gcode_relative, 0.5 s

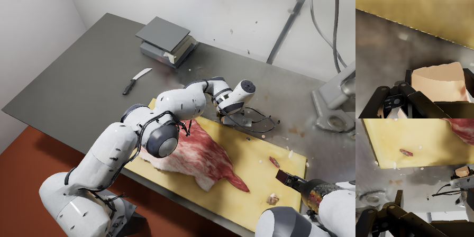R 352 -311 408, 48 0 -88, 1 100 1, 87. L 701 -63 17, 7 7 -99, -38 92 4, 72. Camera 101 -40 988, 43 21 -88, 44 -90 0

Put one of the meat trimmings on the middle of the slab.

T2 G91 G1 X-15.4 Y12.4 Z111.6 A-0.3 B-0.3 C-0.4 S32.0
